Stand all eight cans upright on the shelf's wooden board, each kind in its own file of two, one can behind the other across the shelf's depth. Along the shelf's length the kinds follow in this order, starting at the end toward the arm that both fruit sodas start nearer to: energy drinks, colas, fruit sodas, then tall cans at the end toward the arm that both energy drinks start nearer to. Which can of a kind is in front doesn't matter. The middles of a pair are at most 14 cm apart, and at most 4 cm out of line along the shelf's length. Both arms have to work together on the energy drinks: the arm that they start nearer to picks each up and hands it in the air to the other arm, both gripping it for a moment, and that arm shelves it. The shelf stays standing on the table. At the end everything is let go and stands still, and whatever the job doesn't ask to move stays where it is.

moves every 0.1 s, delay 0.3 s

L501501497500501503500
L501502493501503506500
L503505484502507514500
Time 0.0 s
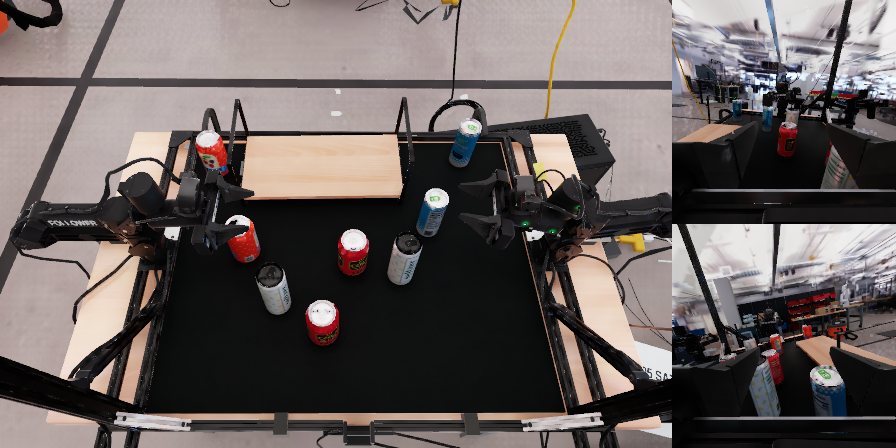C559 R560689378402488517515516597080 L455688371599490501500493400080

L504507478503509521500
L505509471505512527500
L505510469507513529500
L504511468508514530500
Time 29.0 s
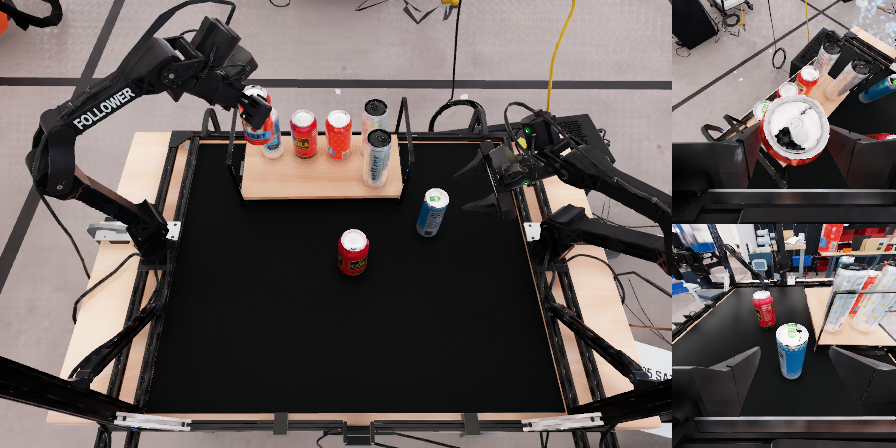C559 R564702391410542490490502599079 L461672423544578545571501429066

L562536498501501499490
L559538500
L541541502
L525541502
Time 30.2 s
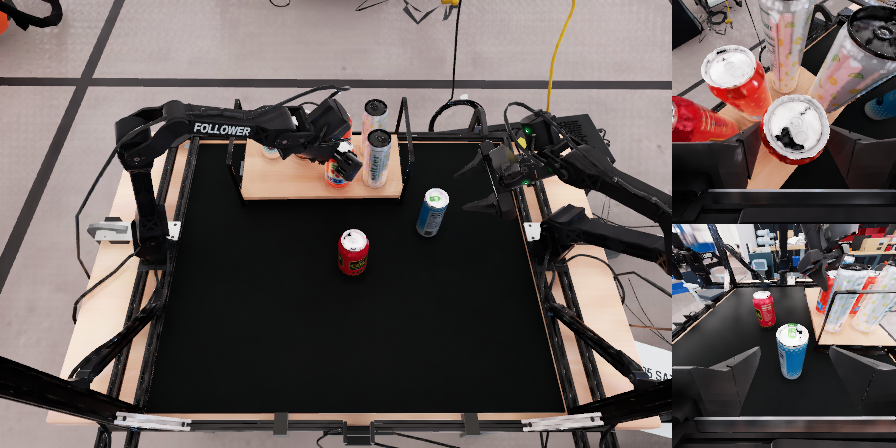C559 R564702391410542490490502599079 L501708421544577546569503428066

L501500500500501500514
L501499500500501499514
L501499500500501499511
L499501500
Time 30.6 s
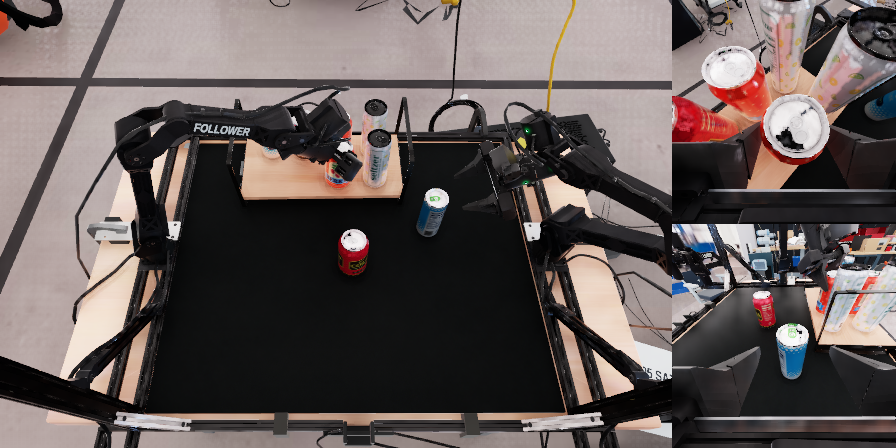C559 R564702391410542490490502599079 L501708422545577546570502428066

L496493497
L493488494
L488474487
L482465481
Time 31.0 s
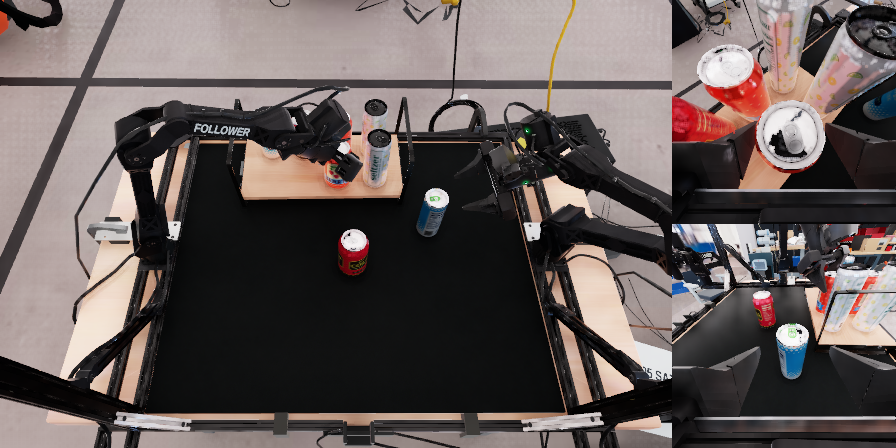C559 R564702391410542490490502599079 L502708421546577545569501428078

L485469469499507501500
L490480458499514501500
L497497443498525502500
L503506433498532503500
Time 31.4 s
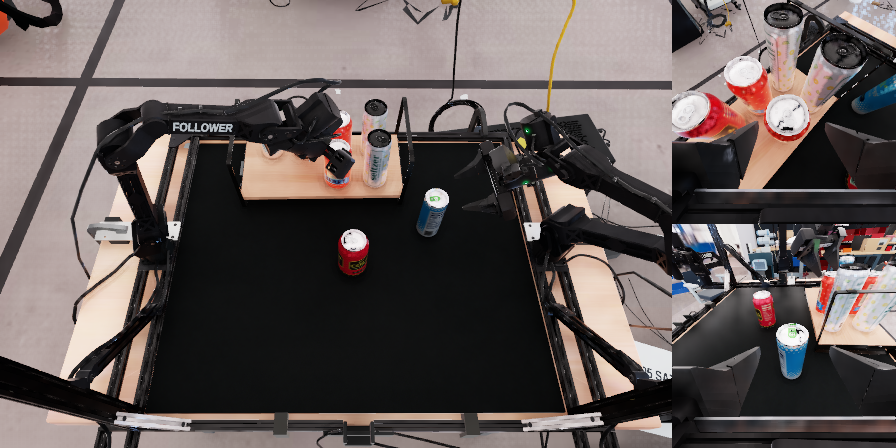C559 R564702391410542490490502599079 L497699417546577545569502427078

L506516430499534504500
L509518430499535503500
L509519441499530503500
L509517451499525503500
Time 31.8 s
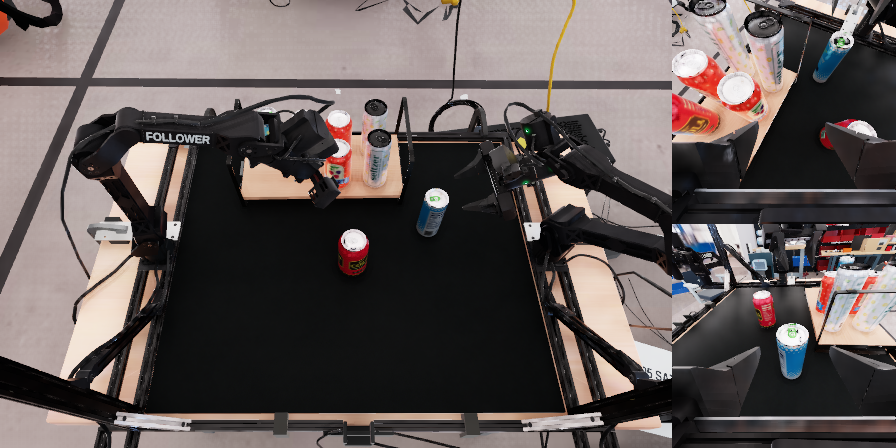C559 R564702391410542490490502599079 L496696392555580524538501408078

L506512468500516502500
L504507479500511500500
L502502492500505499500
L500502497
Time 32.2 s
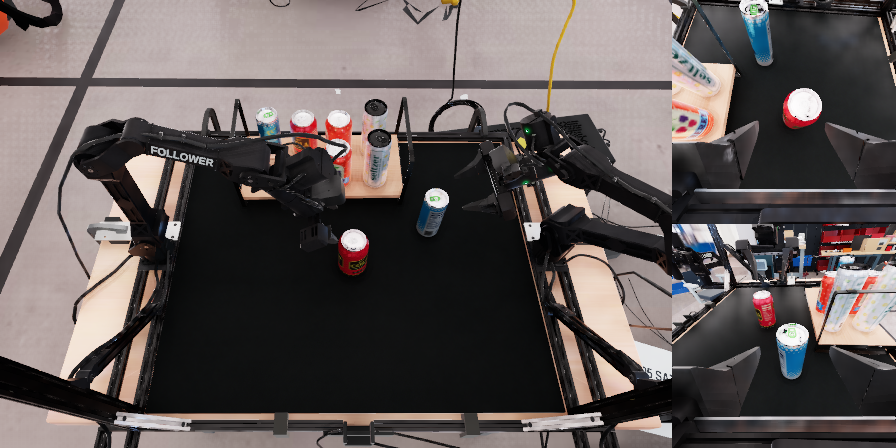C559 R564702391410542490490502599079 L499703369557582501501500400078

hold
hold
hold
hold
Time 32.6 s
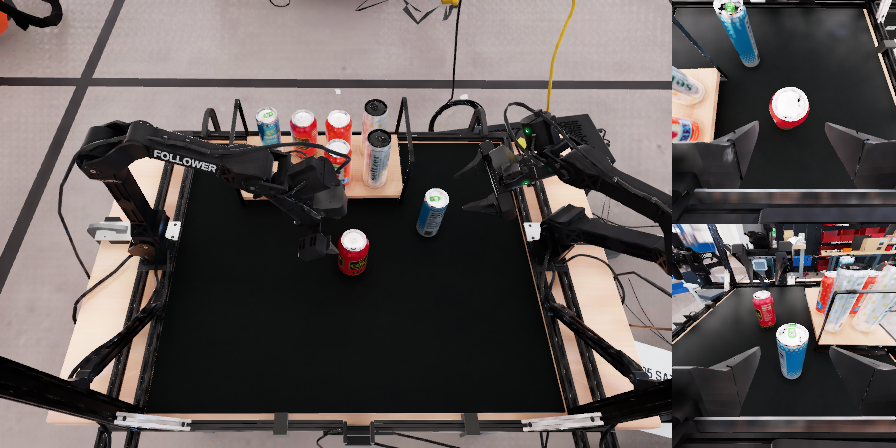C559 R564702391410542490490502599079 L499705366557582497494501400078

L506506500
L512514498
L517523498
L520529499
L518527499
L515522499
L509513499500500500472
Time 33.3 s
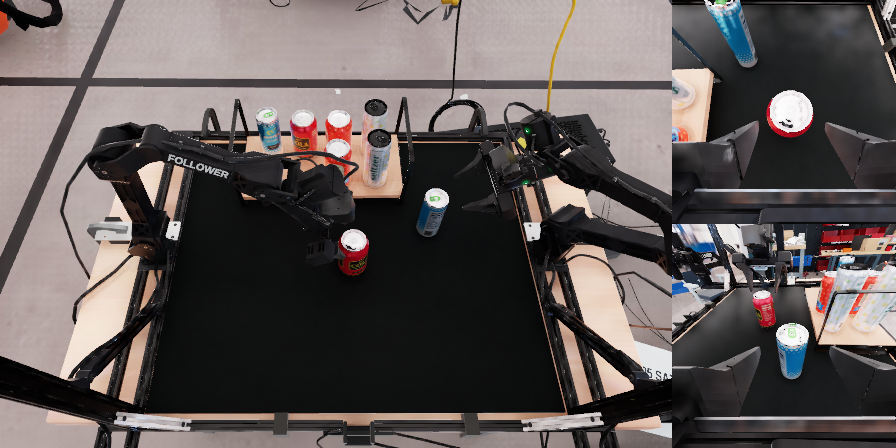C559 R564702391410542490490502599079 L503709365557582497494501400078

L505506500500500500472
L502502500500500500482
L501501500500500500485
L500494500500500500485
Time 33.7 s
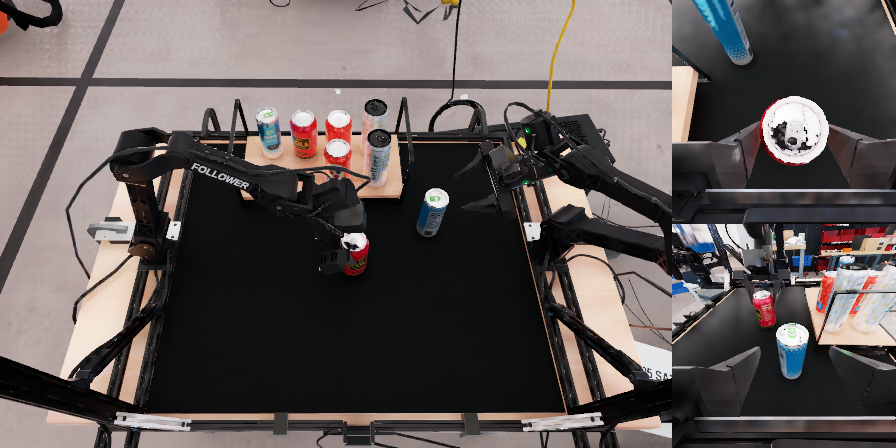C559 R564702391410542490490502599079 L509718365557582497494501400067

L500488500500500501485
L498474504500498500490
L496462508500497499490
L486459523500491498490
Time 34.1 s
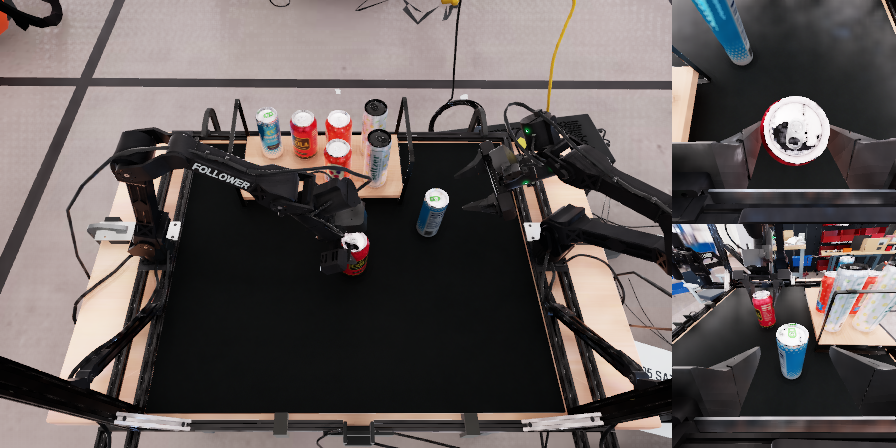C559 R564702391410542490490502599079 L509718365556583497494501400066

L477463537500486499490
L469471550500480499490
L465476555500478500490
L463480558500477500490
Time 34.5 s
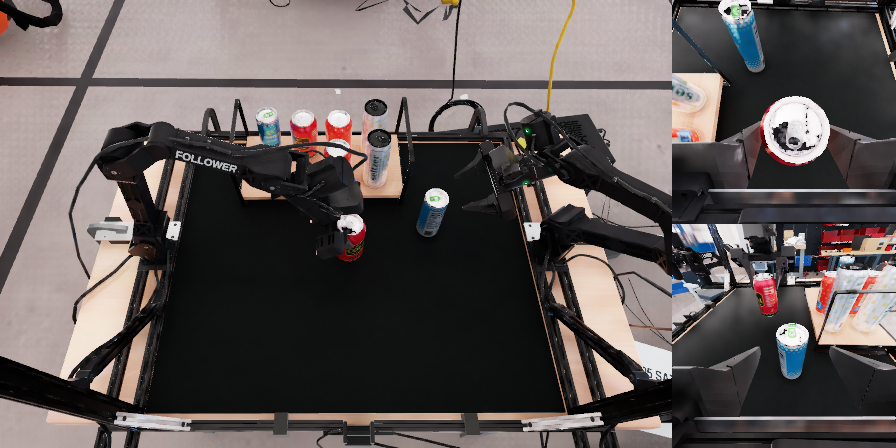C559 R564702391410542490490502599079 L505705371556583501501500400066

L463483560500477499490
L465488559500477499490
L467492560500477500490
L476500552500480500490
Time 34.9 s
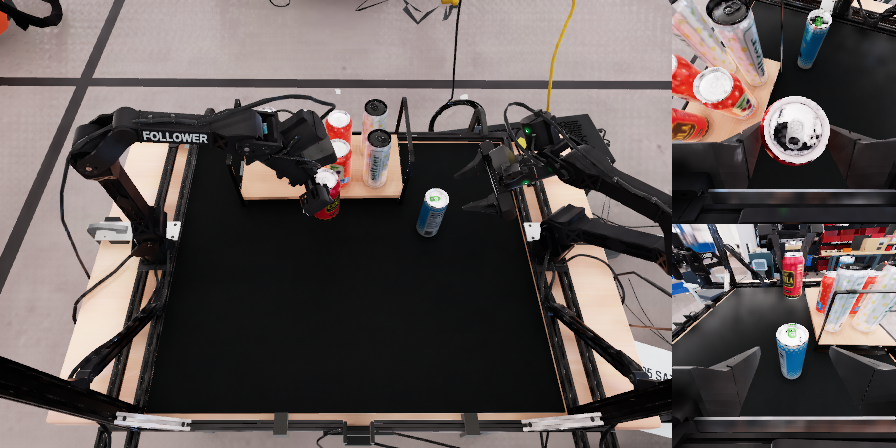C559 R564702391410542490490502599079 L492696393553583518532501405066

L485509544500484499490
L494521526501491499490
L499529515501496499490
L501528505
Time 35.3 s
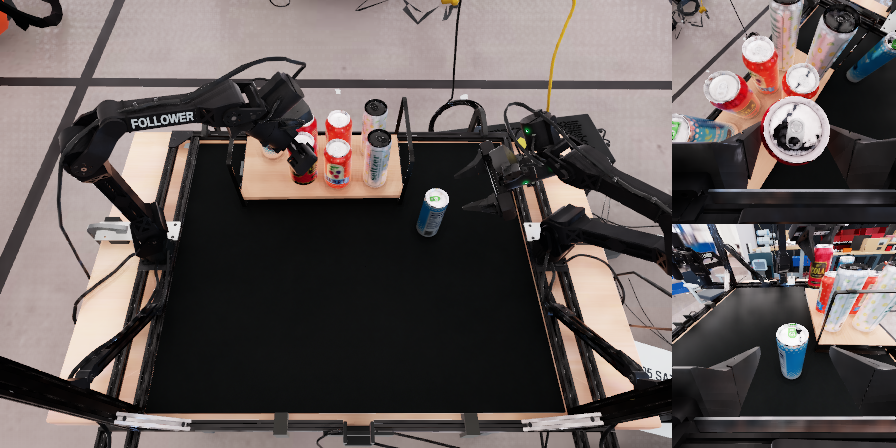C559 R564702391410542490490502599079 L481694413546583532556501417066

L502522502
L501514501
L501509500
L501503500
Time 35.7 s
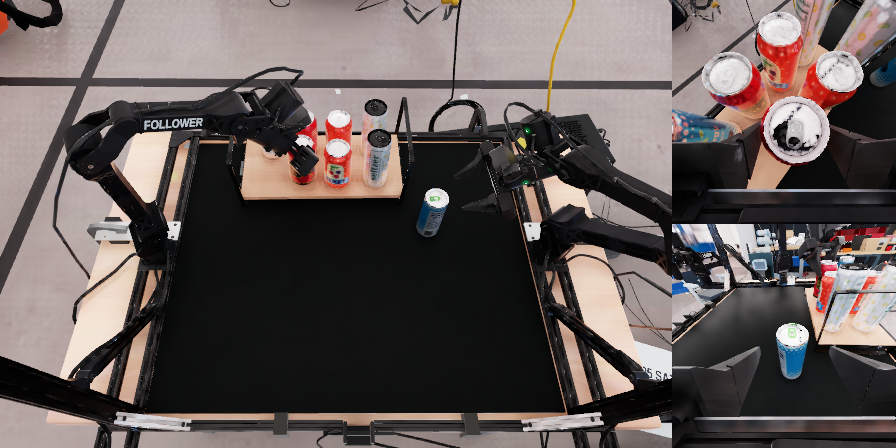C559 R564702391410542490490502599079 L479705421544582536563501422066

hold
hold
hold
hold
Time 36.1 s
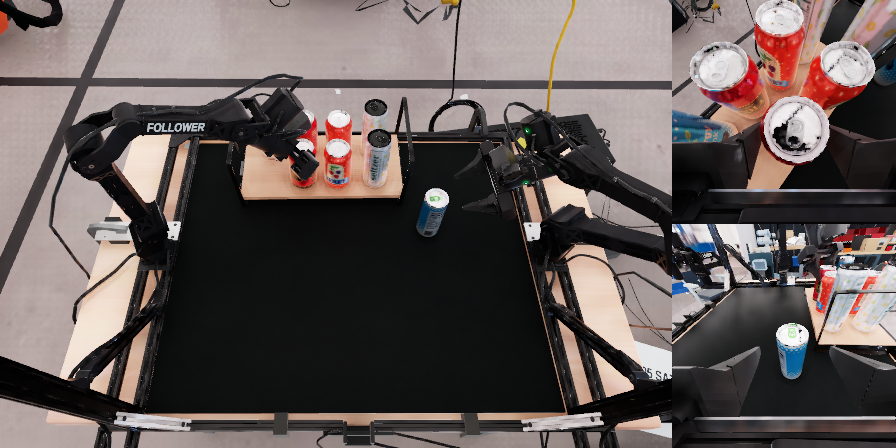C559 R564702391410542490490502599079 L479708421544582537563501422066

hold
R496508500 L500501500500500500514
R491516500 L500501500500500500514
R484525499 L500501500499500501511
R479532499500500501500
R479534499 L498495500
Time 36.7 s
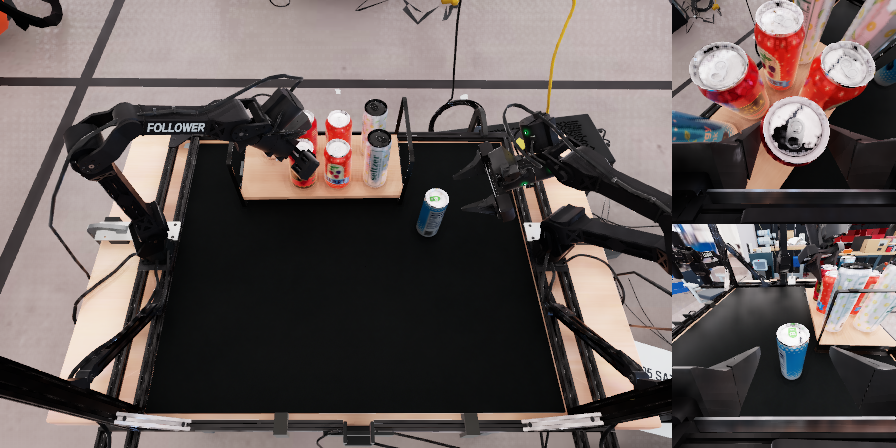C559 R563702391410542490490502599079 L479708421544581537563501422067

R480531498 L497493498
R484524498 L492484493
R487518499 L489477490
R493511500500500500460 L487471486
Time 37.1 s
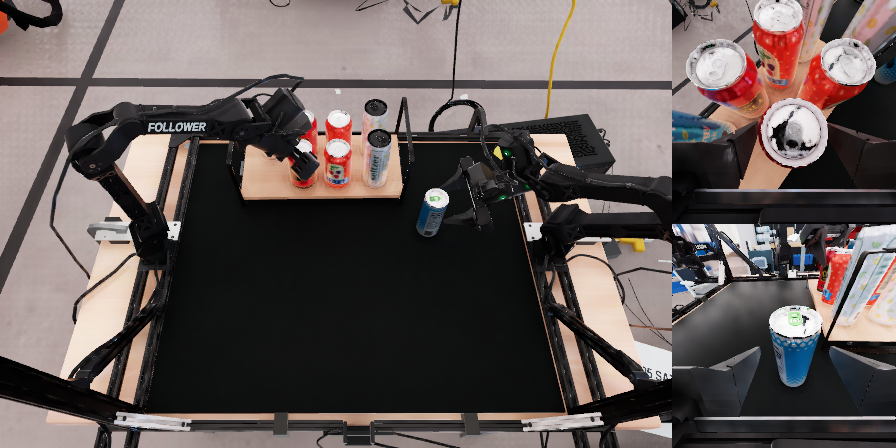C559 R555716390410542490490502599079 L479708420544582536563501422078

R497505500500500500460 L487469485500502500500
R499502500500500500471 L495466478500508500500
R500502500500500500486 L502466473499512501500
R500493500500500500486 L512466467499518502500
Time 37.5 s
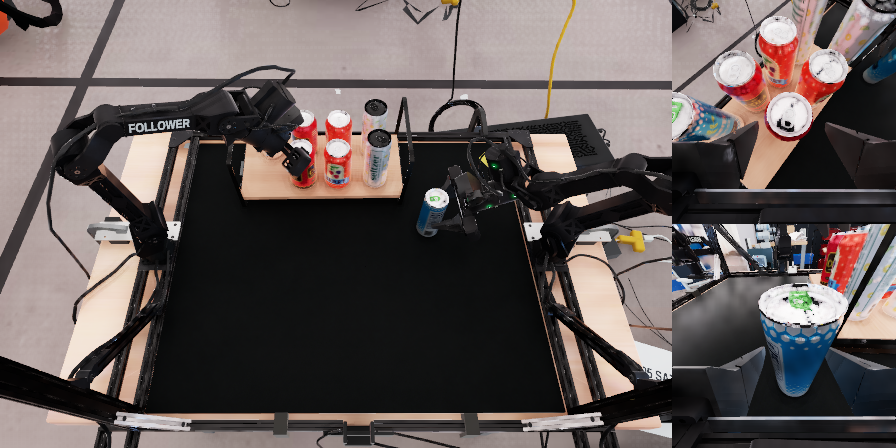C559 R551722390410542490490502599060 L475699416544582536562501422078

R500486500500500500486 L517466464498522503500
R493467499 L521468462499524503500
R488453497500501501490 L523469462499524503500
R469446492500504501490 L521473466499522503500
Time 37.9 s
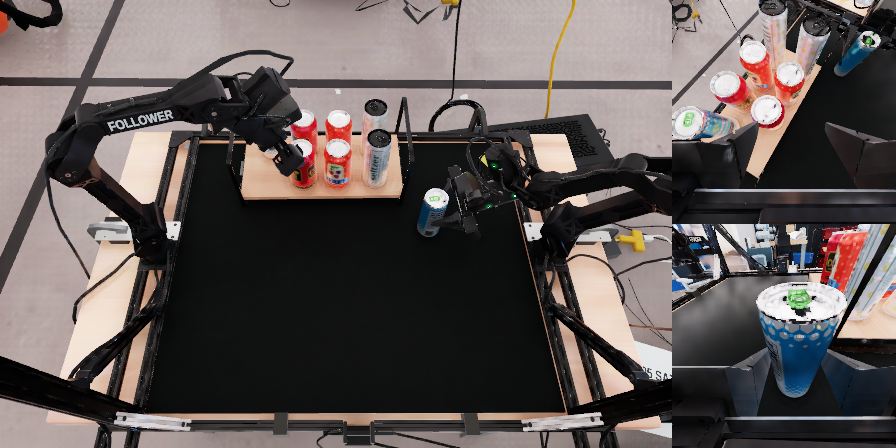C559 R551722390410542490490502599053 L476686407548583529550501414078

R454447489500506501490 L519475470499520503500
R441453489501506502490 L515481475500516503500
R437460489501505502490 L512485480500513502500
R433473491500503501490 L508490488500508501500
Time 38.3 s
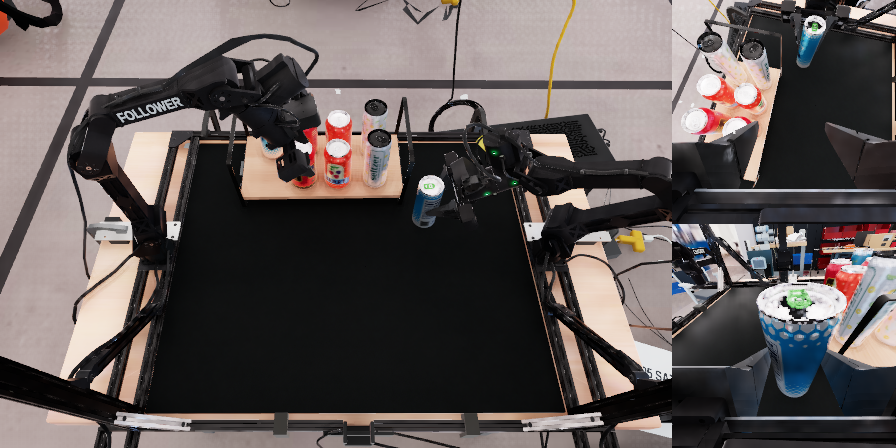C559 R542705388410543492492502600053 L486673391551585509516500401078

R430479494500502501490 L505494493500505501500
R436487497 L502497497
R443491500
R460494502
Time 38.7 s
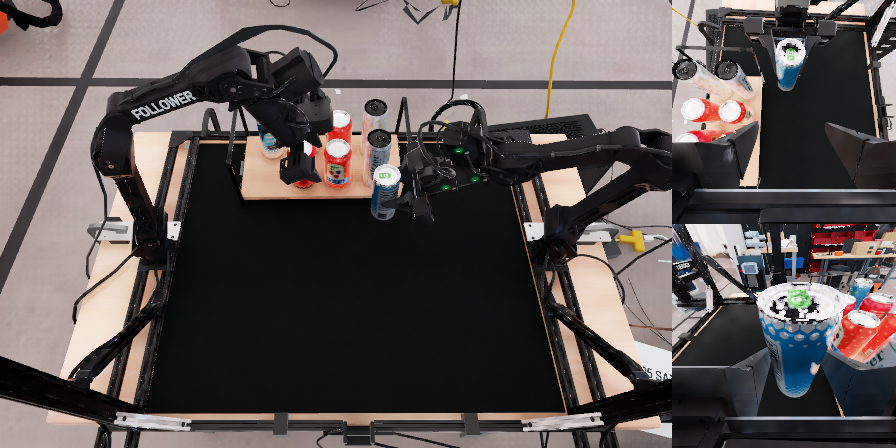C559 R517692384410543498498501600053 L491668384550587500500500400078

R474495500
R489496499
R496497500
R500497500
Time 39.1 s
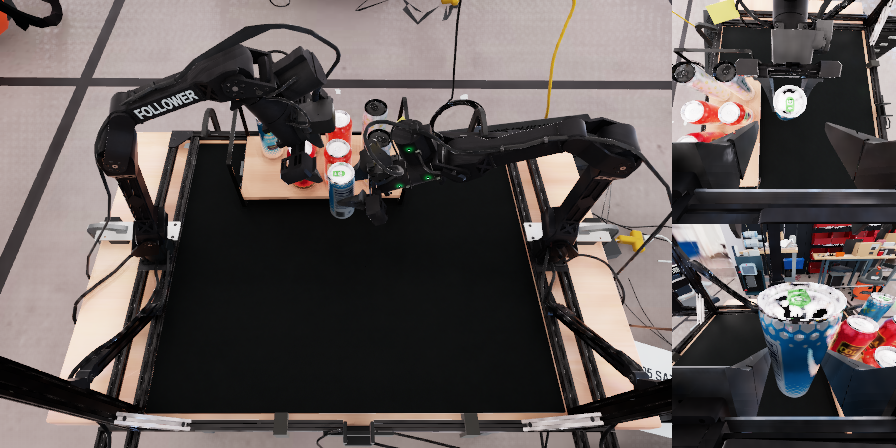C559 R497690383410543498498501600053 L492667383550587500499500400078

R500497501
R500498500
R499497500
R500498500
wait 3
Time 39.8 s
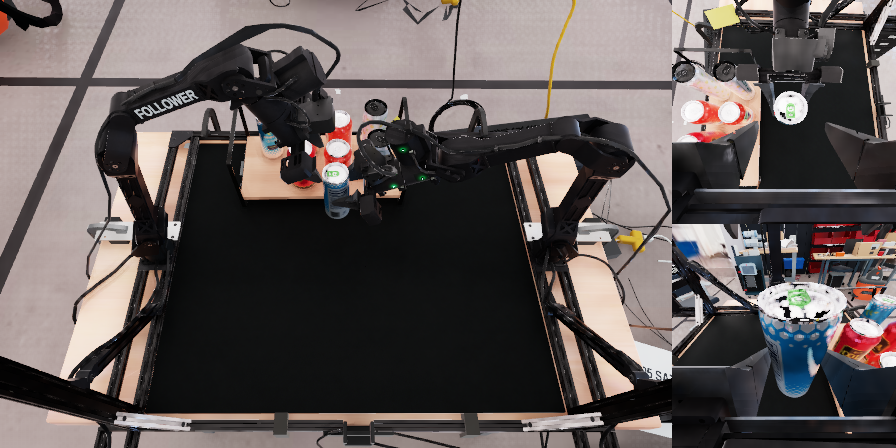C559 R495690383410543498498501600053 L491667383549587500499500400078

hold
L504507499
L509515499
L514523499
L518528500
L516526500
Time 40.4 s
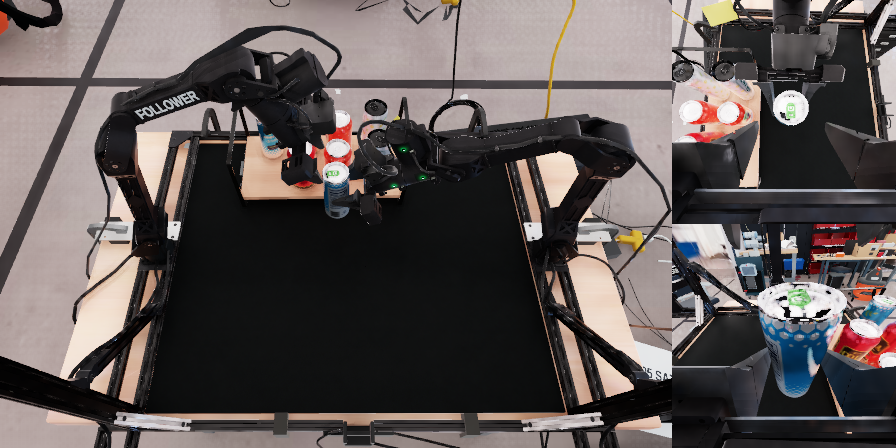C559 R495690383409542498498500600053 L492669383549587499498500400078

L512522500
L507512500500500499460
L504506500500500500460
L501502500500500500471
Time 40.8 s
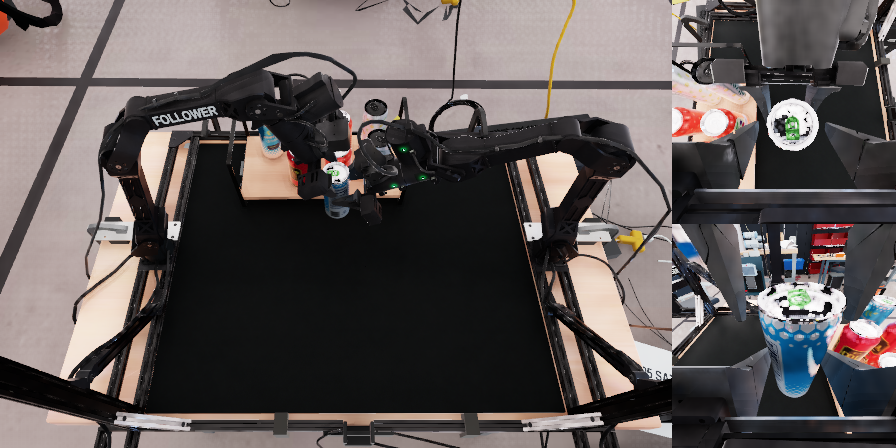C559 R495690383409542498498500600053 L498679382549587499498500400078

L500500500500500500485
L500501500500500500485
L500500500500500500485
hold
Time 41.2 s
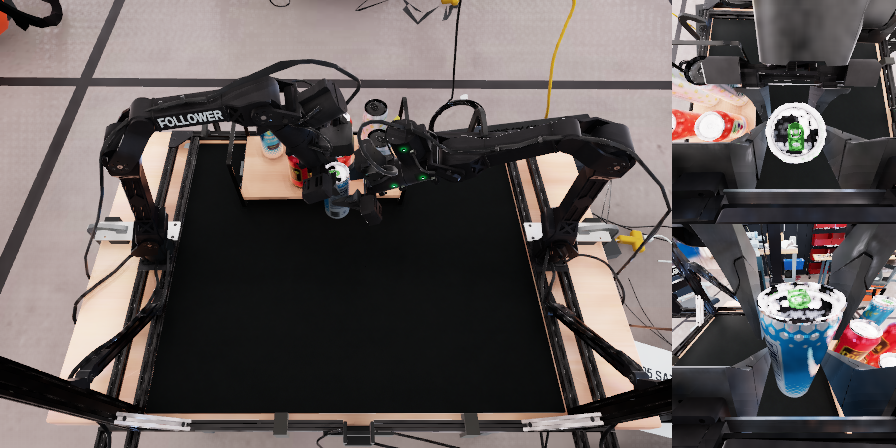C559 R495690383409542498498500600053 L500682383550587499498500400053

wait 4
R500500500500500501528
R500500500500500501528
R504500500500500500522
R509503500
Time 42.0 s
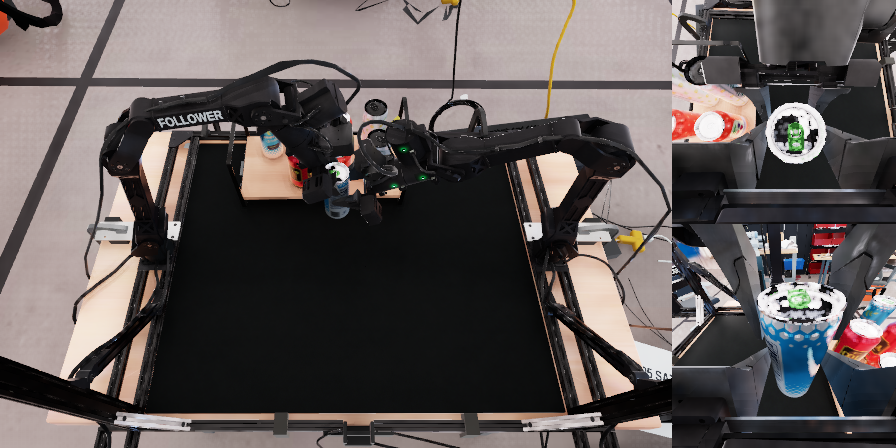C559 R495690383409542498498500600056 L500682383549587499498500400053

R519504499 L500492500
R528503499 L500485500
R538503499499501499500 L490480505
R543501497499502499500 L481478510500499500490
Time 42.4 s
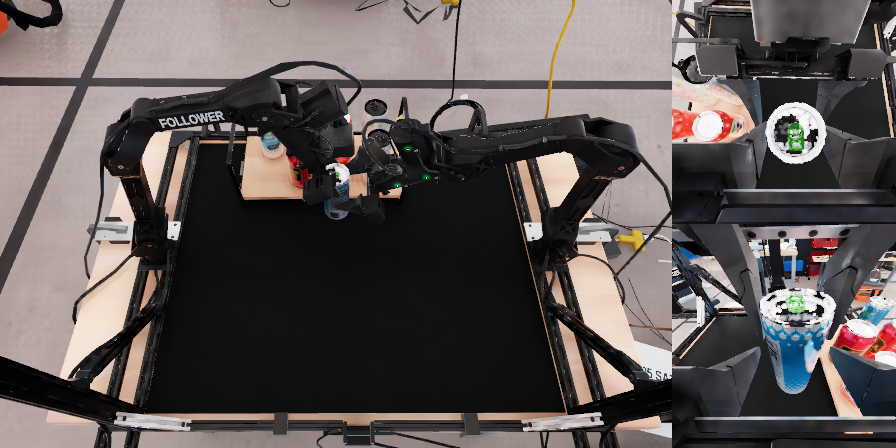C559 R497689383409541499499500600079 L500683383549587499498500400053

R538498495500504499500 L465488520500498500490
R531494495500506499500 L452496525500497499490
R520495496500505500500 L445508532500497500490
R513497497500503500500 L444514534500497500490
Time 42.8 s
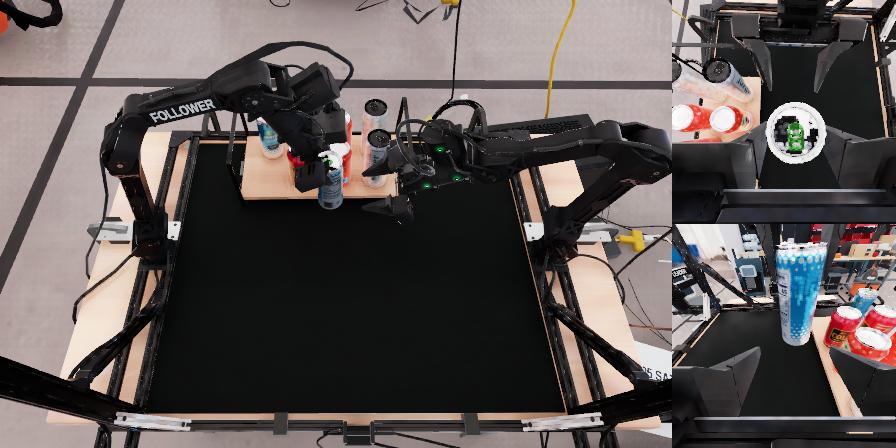C559 R512688382409542500500501600079 L494675386549587500499500400053

R506500498 L448520538500497500490
R502500498 L452524542500497500490
L464530545
L474535545500498500490
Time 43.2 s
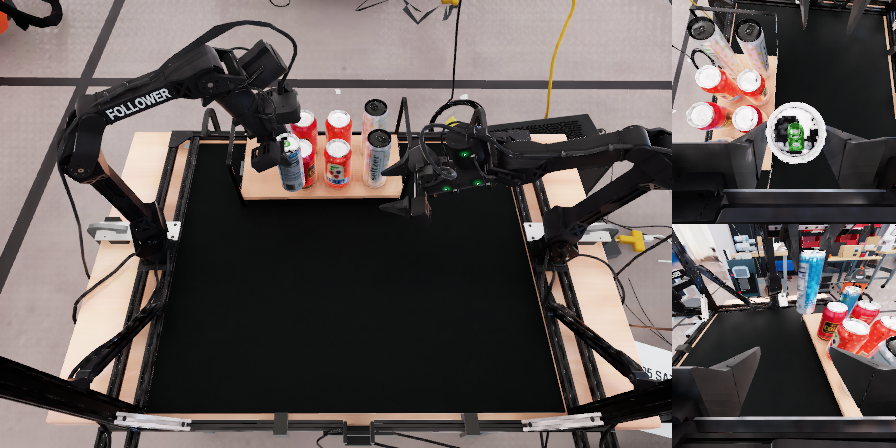C559 R519686381409542505506501600079 L476677397549587502504500400053

L487538531
L495538518
L500531506
L501525502
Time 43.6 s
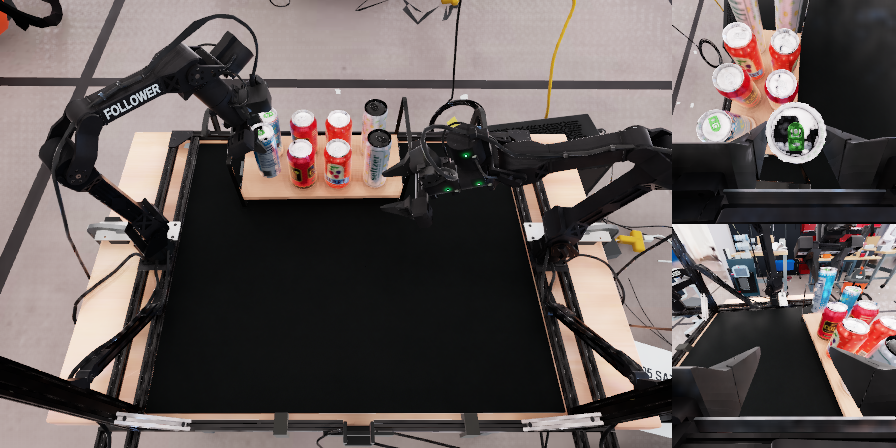C559 R520686381409542506506500600079 L459690416550587504508500400053

L501517500
L500511500
L500504500
hold
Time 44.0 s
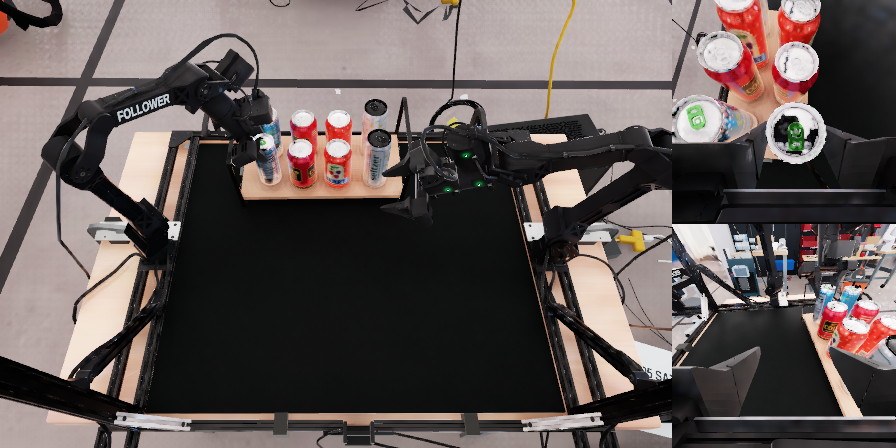C559 R520686381409542506506500600079 L459701419550587503508499400053

hold
hold
hold
L500500500500500500514
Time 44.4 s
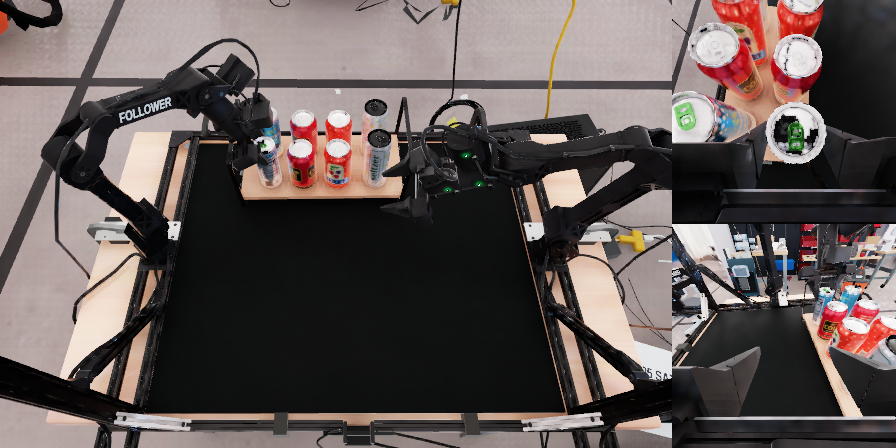C559 R520686381409542506506500600079 L459704419550587503508499400053

L500500500500500500514
L500500500500500500511
L500501500
L497495500
L493489499
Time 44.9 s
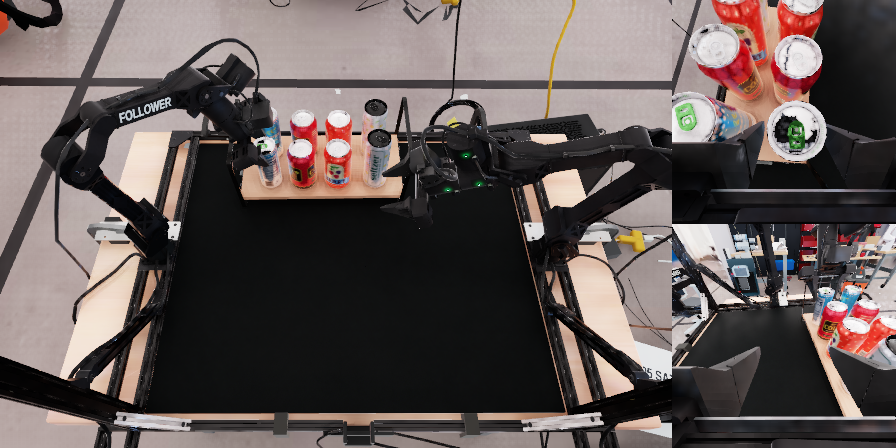C559 R520686381409542506506500600079 L459704419550587504508500400065

L484475499
L478464497
L470463496500500500514
L465468496500500500514
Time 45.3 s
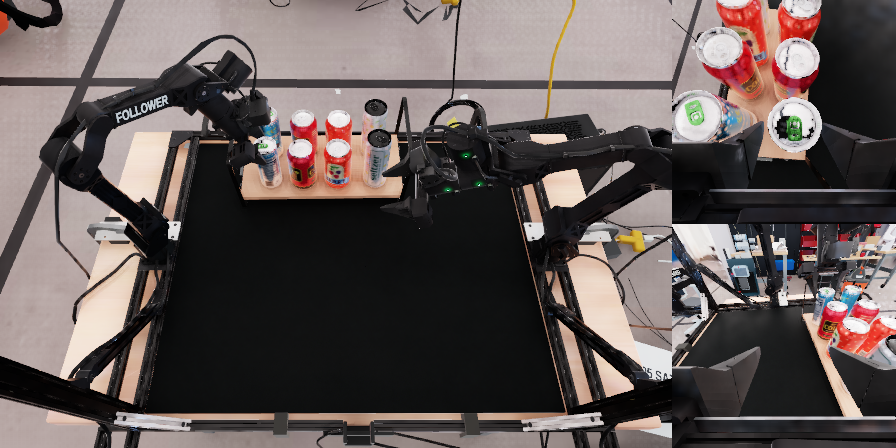C559 R520686381409542506506500600079 L457700419550586504508499400065

L472478498500500500509
L481487498
L492495499
L498498500
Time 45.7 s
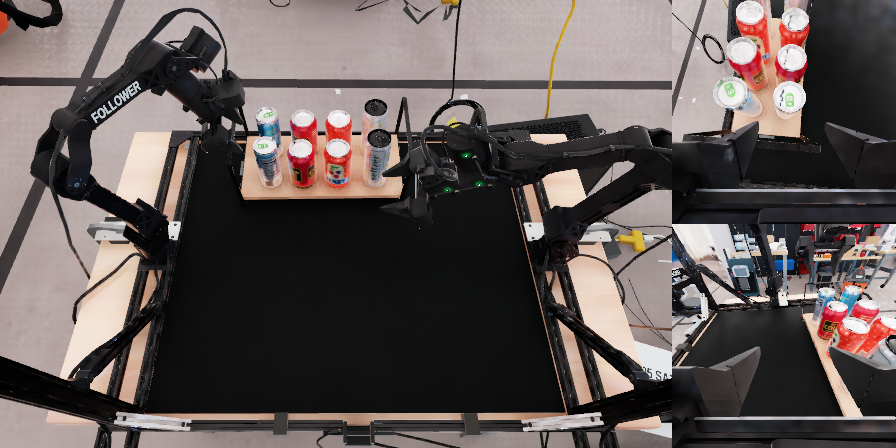C559 R520686381409542506506500600079 L445687418550586503508499400078

hold
hold
hold
hold
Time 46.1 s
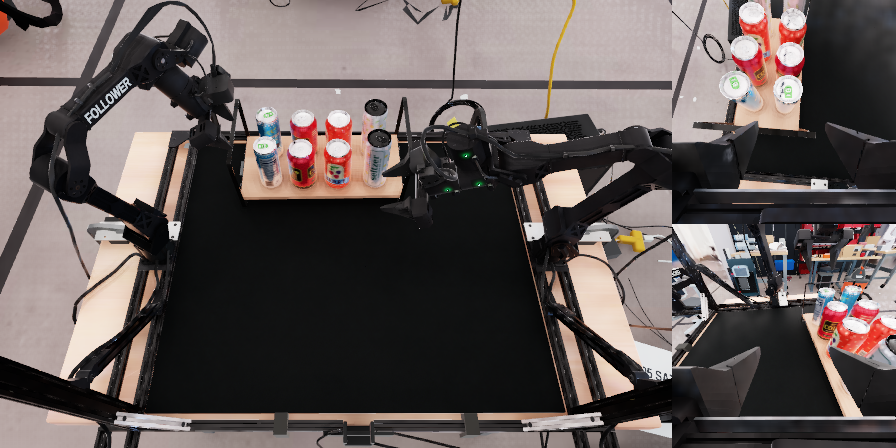C559 R520686381409542506506500600079 L442685417550586503508499400079

hold
hold
hold
hold
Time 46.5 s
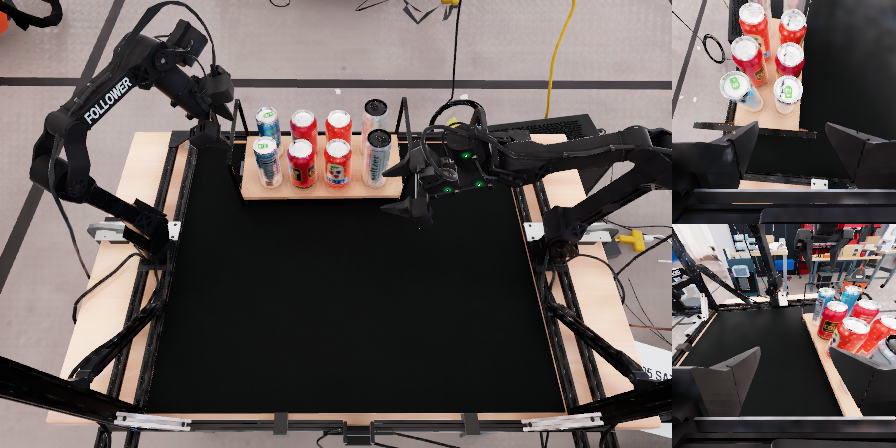C559 R520686381409542506506500600079 L442685417550586503508499400079

hold
hold
hold
hold
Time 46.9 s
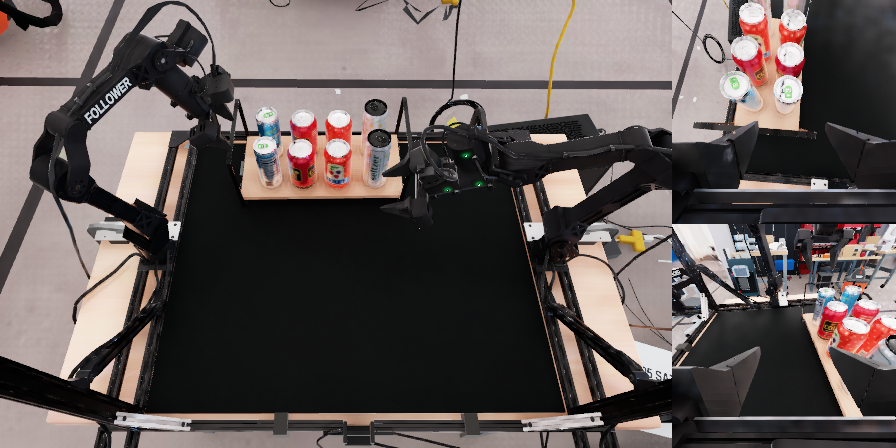C559 R520686381409542506506500600079 L442685417550586503508499400079

hold
hold
hold
hold
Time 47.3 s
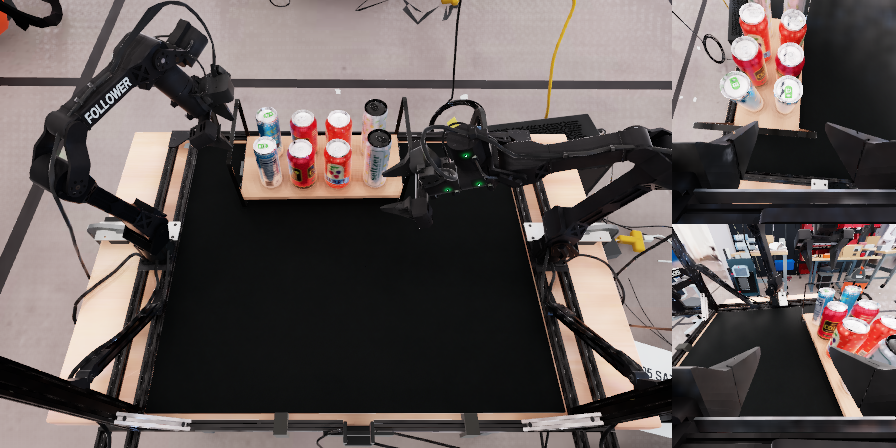C559 R520686381409542506506500600079 L442685417550586503508499400079

done
